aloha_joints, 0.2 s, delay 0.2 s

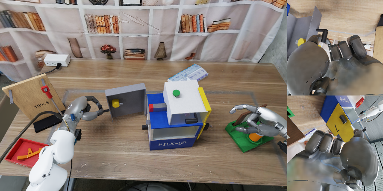R joints -70 -65 -9 -81 35 50 29, 448 -266 216, -1 93 -37, -100 -1 1, 58, tips -64 -122 239, -60 -192 240, -21 -135 138, -1 -137 134, 13 -143 127. L joints 70 39 5 -116 22 21 0, 565 254 132, 39 -54 -75, 80 59 -1, 14, tips -60 154 215, -60 178 215, -33 154 123, -15 157 118, 1 164 112. Camera 107 65 789, 63 0 -78, 0 -100 0
[1.226, 0.674, 0.082, -2.026, 0.388, 0.364, -0.001, 0.14, -0.060, 0.154, 0.215, -0.060, 0.178, 0.215, -0.033, 0.154, 0.123, -0.015, 0.157, 0.118, 0.001, 0.164, 0.112, -1.223, -1.126, -0.163, -1.415, 0.619, 0.879, 0.513, 0.61, -0.064, -0.122, 0.239, -0.060, -0.192, 0.240, -0.021, -0.135, 0.138, -0.001, -0.137, 0.134, 0.013, -0.143, 0.127]

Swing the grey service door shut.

[1.454, 0.635, -0.002, -2.125, 0.360, 0.238, 0.106, 0.00, -0.060, 0.154, 0.215, -0.060, 0.178, 0.215, -0.033, 0.154, 0.123, -0.015, 0.157, 0.118, 0.001, 0.164, 0.112, -1.223, -1.126, -0.163, -1.415, 0.619, 0.879, 0.513, 0.63, -0.064, -0.123, 0.239, -0.060, -0.191, 0.240, -0.021, -0.135, 0.138, -0.001, -0.137, 0.134, 0.013, -0.143, 0.127]
